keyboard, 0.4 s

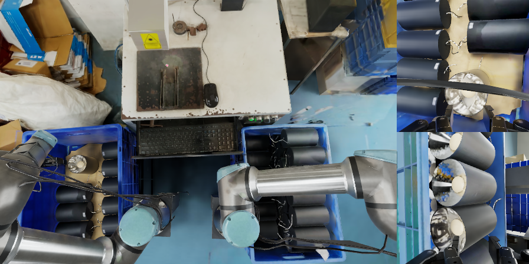R 641 1090 26, -81 58 -4, -58 -81 -3, 43. L -649 1087 79, 26 96 4, -96 26 -12, 43. Camera 1004, 0 98 21, 100 0 0

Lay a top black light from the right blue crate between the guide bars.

R> x1 L> d2 r83 z35
